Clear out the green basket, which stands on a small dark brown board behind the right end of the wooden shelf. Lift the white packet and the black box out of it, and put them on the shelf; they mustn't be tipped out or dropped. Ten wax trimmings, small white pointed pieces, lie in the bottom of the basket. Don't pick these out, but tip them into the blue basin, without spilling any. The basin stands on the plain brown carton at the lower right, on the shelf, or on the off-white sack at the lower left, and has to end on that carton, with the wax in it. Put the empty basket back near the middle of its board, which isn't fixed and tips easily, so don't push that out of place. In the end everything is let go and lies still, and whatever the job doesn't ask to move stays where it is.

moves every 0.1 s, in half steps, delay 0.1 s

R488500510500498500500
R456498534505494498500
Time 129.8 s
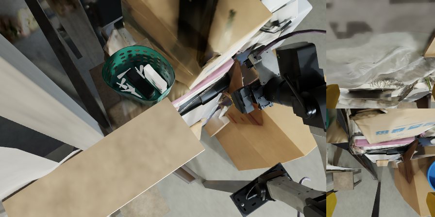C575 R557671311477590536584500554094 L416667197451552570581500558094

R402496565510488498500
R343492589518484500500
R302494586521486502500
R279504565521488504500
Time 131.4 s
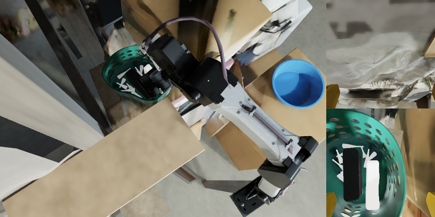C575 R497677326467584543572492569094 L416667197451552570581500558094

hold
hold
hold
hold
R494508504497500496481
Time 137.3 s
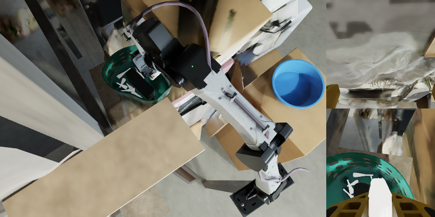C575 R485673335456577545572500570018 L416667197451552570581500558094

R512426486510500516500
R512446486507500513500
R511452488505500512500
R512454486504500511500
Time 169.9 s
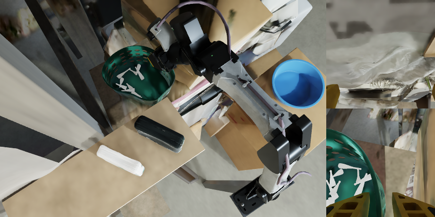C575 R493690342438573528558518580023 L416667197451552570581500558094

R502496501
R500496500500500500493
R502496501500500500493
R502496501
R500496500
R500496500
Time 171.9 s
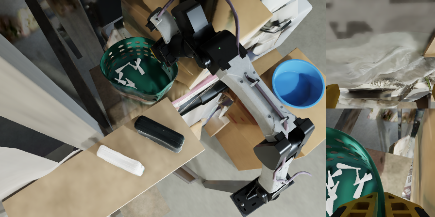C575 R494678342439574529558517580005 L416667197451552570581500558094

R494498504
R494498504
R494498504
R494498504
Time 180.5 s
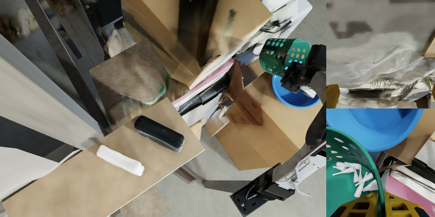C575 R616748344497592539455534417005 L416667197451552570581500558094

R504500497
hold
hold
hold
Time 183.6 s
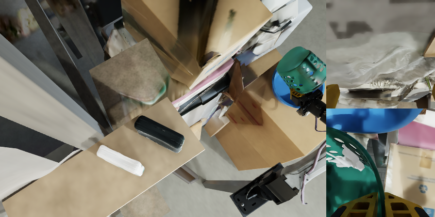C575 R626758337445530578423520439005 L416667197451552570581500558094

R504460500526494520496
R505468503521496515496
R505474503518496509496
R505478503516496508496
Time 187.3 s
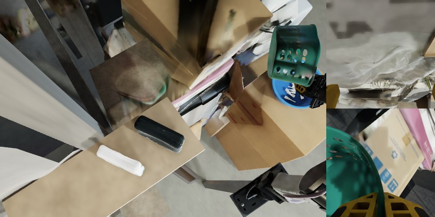C575 R603702328444552564490573432005 L416667197451552570581500558094

R430428483538460470496
R428432486538458470496
R428430491539458468496
R427432494536458469496
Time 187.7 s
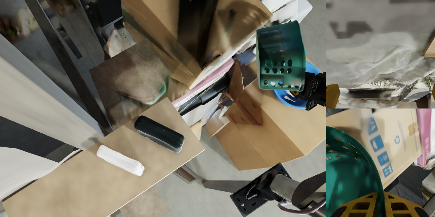C575 R593695325438550561510581443005 L416667197451552570581500558094

R425434493533458470496
R426438496531458469496
R426442496531458469496
R428446497530458468496
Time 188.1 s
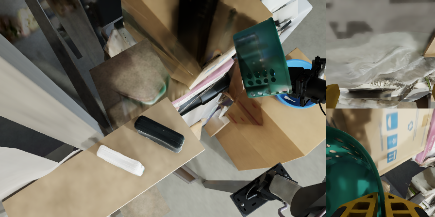C575 R580685324430550552534586462005 L416667197451552570581500558094

R428450497528460467496
R430454501528460467496
R431462503526460466496
R430470510523462467496
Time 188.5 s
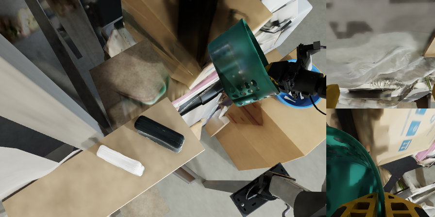C575 R567676323426552542551585485005 L416667197451552570581500558094

R430478514522464466496
R428482518521466463496
R428484522522468462496
R428488527524470461496
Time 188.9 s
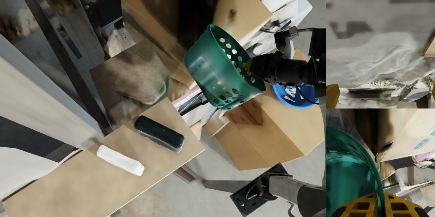C575 R553671325425559530564577507005 L416667197451552570581500558094

R428492531527472460496
R457498523520484470496
R456500525520486470496
R449498530522486469496
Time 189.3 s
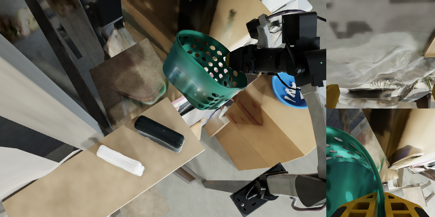C575 R542670328430567525571565527005 L416667197451552570581500558094

R449496526520486474496
R446500527522488475496
R441500533524488474496
R439496532525488477496
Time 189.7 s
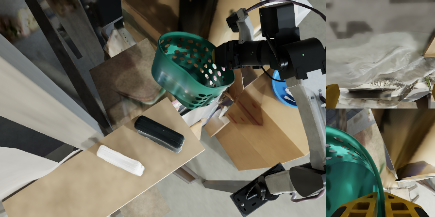C575 R532670332434572524574554540005 L416667197451552570581500558094

R434498534529488479496
R432498537530488480496
R426494536531488482496
R422500535530488484496
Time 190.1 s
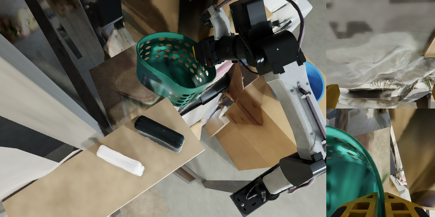C575 R520670335438574525572542555005 L416667197451552570581500558094

R421502532530490486496
R418502530529490488496
R443498525522494491496
R444506523522494491496
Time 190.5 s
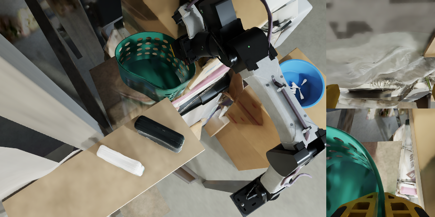C575 R506672339439574527568532566005 L416667197451552570581500558094

R438510525524492492496
R421516523527488491496
R426534519521486490496
R439540519519488489496
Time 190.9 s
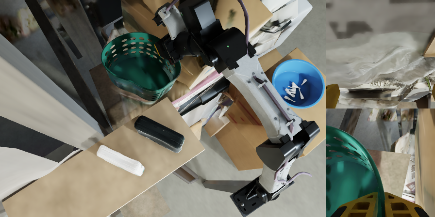C575 R495675341438573528562524575005 L416667197451552570581500558094

R453534517518492491496
R469528513515496492496
R479530507513500493496
R487536504508502493496
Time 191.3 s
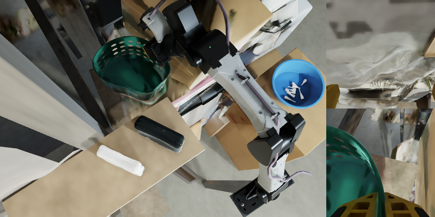C575 R488680343437572528557518580005 L416667197451552570581500558094

R492540503505504491496
R496532500504504493496
R496526500504504496496
R496528498503506495496
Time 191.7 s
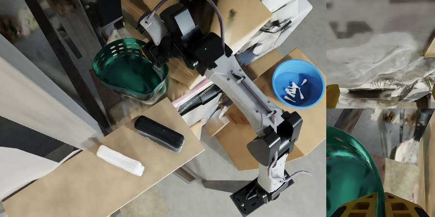C575 R487685344438573528556516581005 L416667197451552570581500558094

R499520497503506495496
R498512499504506497496
R496512498505506498496
R497508496505506498496
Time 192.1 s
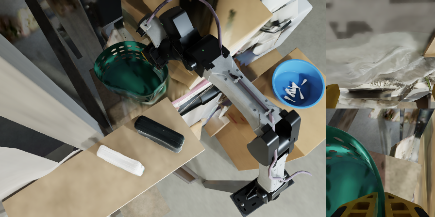C575 R487689344438574528556516581005 L416667197451552570581500558094

R500502496504506497496
R500492496505506498496
R500490496505506498496
R500490496505506498496
R500490496505506498496
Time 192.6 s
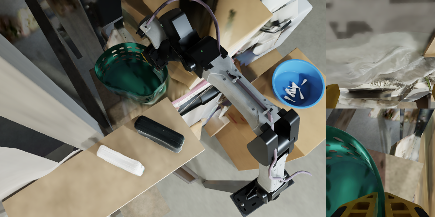C575 R487691344439574527556516581005 L416667197451552570581500558094

R500490496505504498496
R501490498
R501492498
R503492499
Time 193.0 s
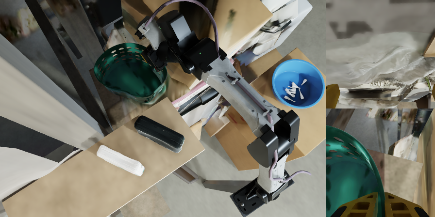C575 R487690344440574530557514581005 L416667197451552570581500558094

R503492499
R502492501
R500492500
R500494500
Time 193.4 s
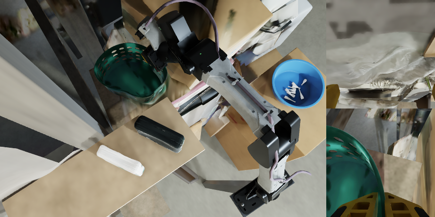C575 R487690344440574530558513581005 L416667197451552570581500558094

R500494500
R500494500
hold
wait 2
R500498500500500500522
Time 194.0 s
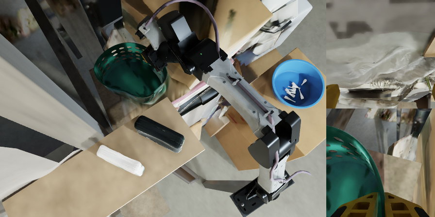C575 R487690344440574531558513581005 L416667197451552570581500558094

R500498500500500500522
R500498500500500500515
hold
hold
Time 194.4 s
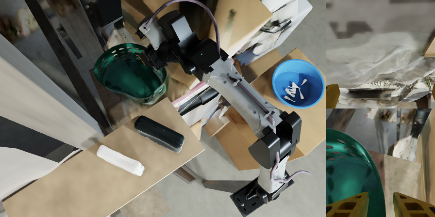C575 R487689343440574531558513580025 L416667197451552570581500558094

hold
R508484497
R517464493
R530438486
R536420482
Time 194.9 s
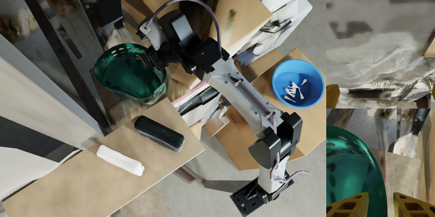C575 R488688342441576529558514580025 L416667197451552570581500558094

R542406470506498505524
R549402464506500505524
R548416463504500504526
R541428467504500502515
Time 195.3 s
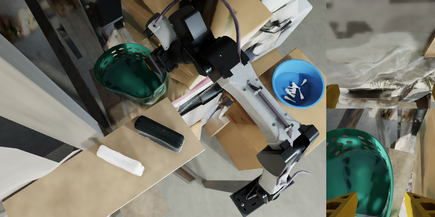C575 R494676336441575529558514580049 L416667197451552570581500558094

R527462482502498501507
R514488498
R508504506
R507510508
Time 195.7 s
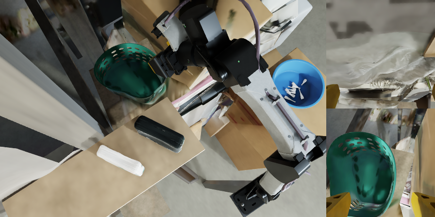C575 R498665331439573531557514581063 L416667197451552570581500558094

R506510510
R504510506
R500510504
R498508504
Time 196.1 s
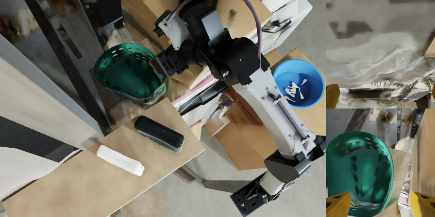C575 R499665332439573531557514581063 L416667197451552570581500558094

R498508504
R498508504
R498508504
R498508504
R498508504
R498508504
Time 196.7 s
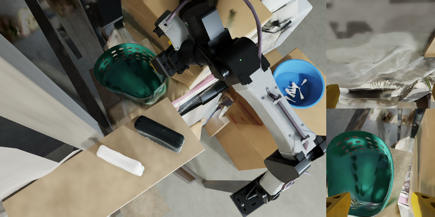C575 R499666332439573530557514581063 L416667197451552570581500558094

R498504504
hold
hold
hold
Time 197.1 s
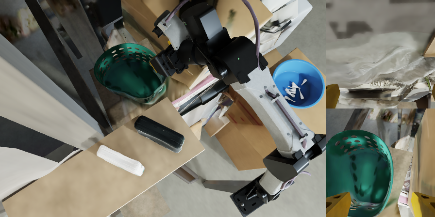C575 R499667332440574530557514581063 L416667197451552570581500558094

hold
hold
hold
hold
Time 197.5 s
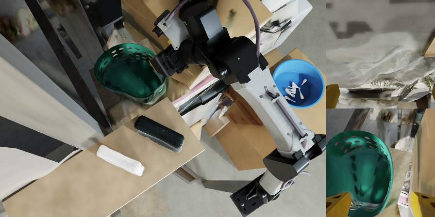C575 R499666332439574530557514581063 L416667197451552570581500558094

hold
hold
hold
hold
